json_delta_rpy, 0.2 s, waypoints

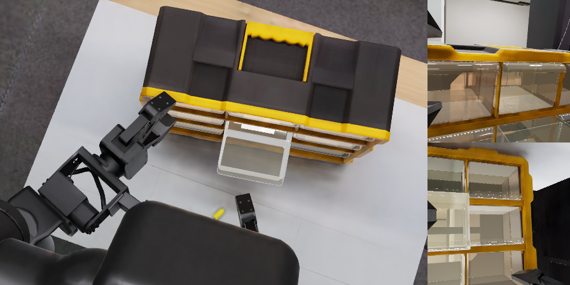R 194 -31 159, 85 51 -12, 13 2 99, 0. L 284 135 291, 91 -38 -19, -21 -2 -98, 66. Camera 110 -4 1248, 15 5 -99, 33 -94 0

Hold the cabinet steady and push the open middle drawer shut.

{"right": {"position": {"x": 7.3, "y": 0.6, "z": -1.2}, "rotation": {"roll": 0.1, "pitch": 0.1, "yaw": 0.0}}, "left": {"position": {"x": 11.6, "y": -1.2, "z": -8.3}, "rotation": {"roll": -0.4, "pitch": -0.1, "yaw": -0.1}, "grip": 0.61}}
